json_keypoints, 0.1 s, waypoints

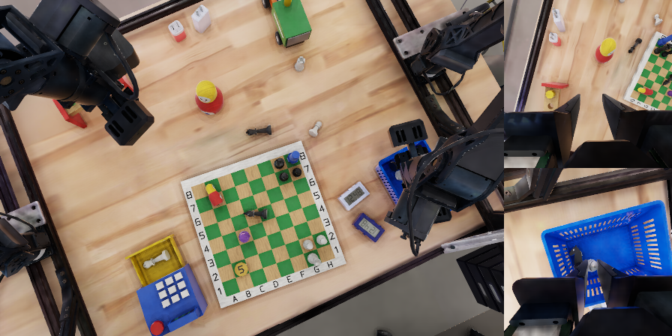R -192 -299 50, -5 -25 -97, -98 20 -1, 13. L 137 132 186, 9 -23 -97, -95 -31 -2, 33. Camera -115 16 704, 10 -5 -99, -42 -91 0
{"right": {"points": [-186.8, -268.5, 165.6, -176.3, -302.3, 49.8, -208.3, -295.7, 49.6]}, "left": {"points": [126.3, 160.0, 302.1, 112.1, 123.8, 185.5, 162.8, 140.2, 186.4]}}

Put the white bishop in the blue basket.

{"right": {"points": [-186.9, -268.3, 157.8, -182.6, -301.0, 42.0, -202.2, -296.9, 41.8]}, "left": {"points": [126.8, 160.9, 301.7, 111.7, 123.2, 185.7, 162.6, 139.8, 186.0]}}
